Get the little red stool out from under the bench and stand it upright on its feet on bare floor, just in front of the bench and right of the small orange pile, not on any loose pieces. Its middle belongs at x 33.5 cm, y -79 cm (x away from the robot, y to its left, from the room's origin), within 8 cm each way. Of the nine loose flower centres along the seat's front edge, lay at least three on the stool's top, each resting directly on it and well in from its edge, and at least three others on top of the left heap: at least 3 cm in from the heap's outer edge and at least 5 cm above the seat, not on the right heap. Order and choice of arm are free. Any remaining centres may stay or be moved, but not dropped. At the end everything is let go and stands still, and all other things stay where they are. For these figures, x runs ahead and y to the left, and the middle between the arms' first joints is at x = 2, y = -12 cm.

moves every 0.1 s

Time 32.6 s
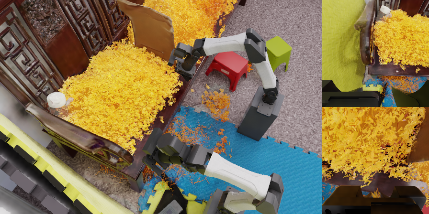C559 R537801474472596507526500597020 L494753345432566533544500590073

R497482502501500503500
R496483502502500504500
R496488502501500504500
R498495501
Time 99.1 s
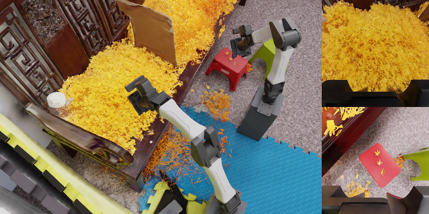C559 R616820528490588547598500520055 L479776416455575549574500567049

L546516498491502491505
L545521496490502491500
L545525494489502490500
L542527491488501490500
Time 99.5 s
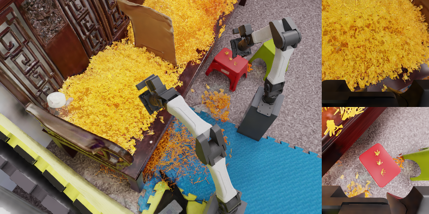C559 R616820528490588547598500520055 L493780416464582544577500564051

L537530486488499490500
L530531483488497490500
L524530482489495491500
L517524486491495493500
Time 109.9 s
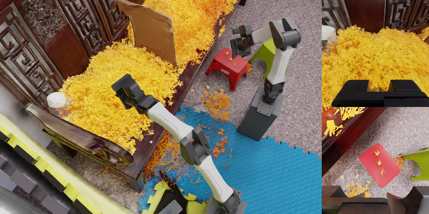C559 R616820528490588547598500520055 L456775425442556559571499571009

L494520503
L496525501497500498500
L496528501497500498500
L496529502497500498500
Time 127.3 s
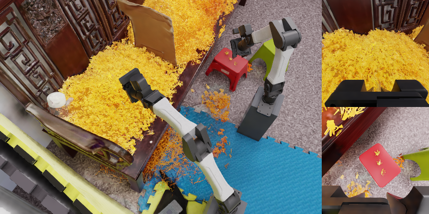C559 R616820528490588547598500520055 L464775434445554563575500566017

L498529502497502497500
L498528502497502497500
L498527502497501498500
L498527502497501498500
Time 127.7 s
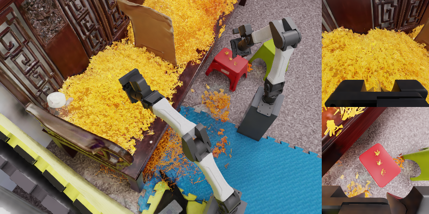C559 R616820528490588547598500520055 L463777434445555563575500566017

L499524501497501498500
L500516500498501498500
L500506500
L500498500
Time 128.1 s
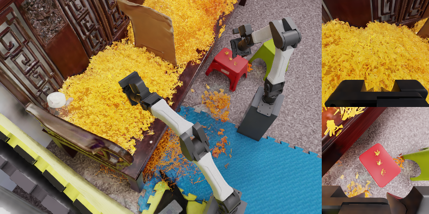C559 R616820528490588547598500520055 L463783434447558562576499565017

L500496500
L500496500
L500496500
L500496500
L500496500
L500497500
L500497500
L500497500
L500497500
L500497500
L500497500
L500497500
L500497500
L500497500
L500497500
L500497500500500500524
L500496500500500500524
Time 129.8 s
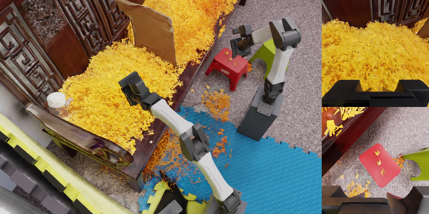C559 R616820528490588547598500520055 L463783434447558562576499565034

L500496500500500500515
L500495500
L500494500
L500492500
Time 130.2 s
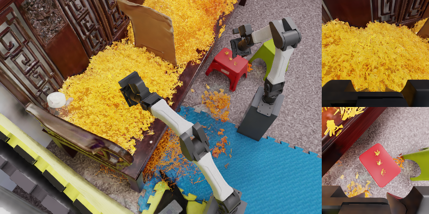C559 R616820528490588547598500520055 L463783434447558562576499565040

L504481494
L509472489
L521460475
L531449464
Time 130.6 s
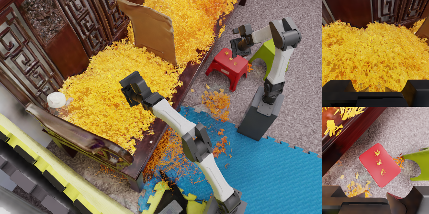C559 R616820528490588547598500520055 L467779430448559561576499565040

L533453461501500501509
L528461467502500502509
L522478475502500502506
L514494483
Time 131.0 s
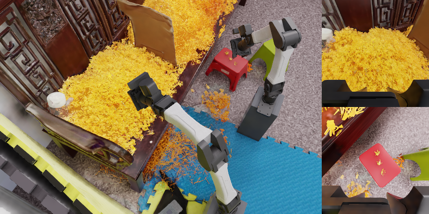C559 R616820528490588547598500520055 L476765419447557563576499565050

L511501486
L510500488
L510495489
L508488491
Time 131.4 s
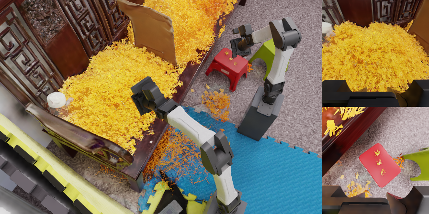C559 R616820528490588547598500520055 L480767415448560561576499565050

L506486493502500502500
L504488495
L504493495501500501504
L505496494
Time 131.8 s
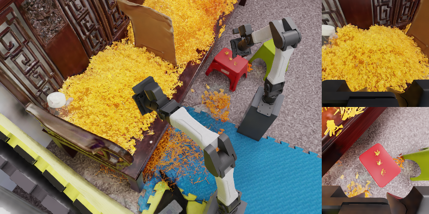C559 R616820528490588547598500520055 L481764413447558562576499565051

L506497492
L505496494
L503494496
L501495498
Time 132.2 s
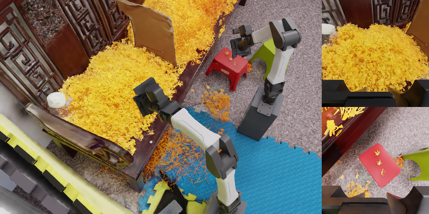C559 R616820528490588547598500520055 L482764412447558562576499565053

L501497498
L501497499
L501497498
L501496499
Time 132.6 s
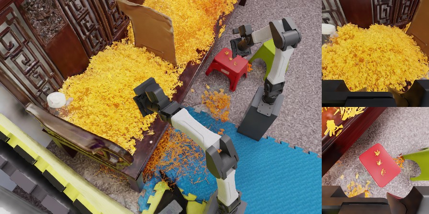C559 R616820528490588547598500520055 L483764412447558562576499565053

L501497499
hold
hold
hold
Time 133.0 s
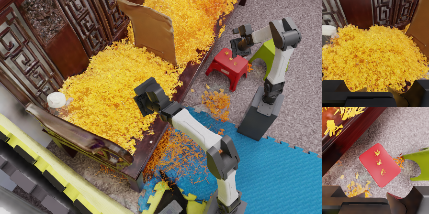C559 R616820528490588547598500520055 L483763412447557562576499565053

hold
hold
hold
hold
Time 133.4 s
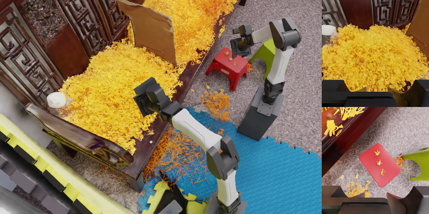C559 R616820528490588547598500520055 L483763411447557562576499565053

hold
hold
hold
hold
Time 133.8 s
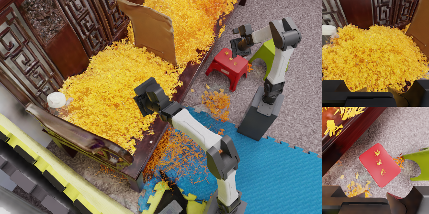C559 R616820528490588547598500520055 L483763411447557562576499565053

hold
hold
hold
hold
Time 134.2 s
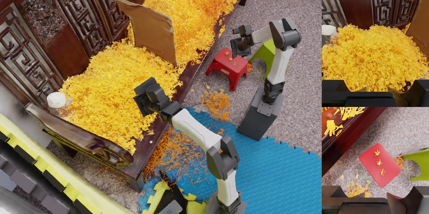C559 R616820528490588547598500520055 L483763411447557562576499565053

done
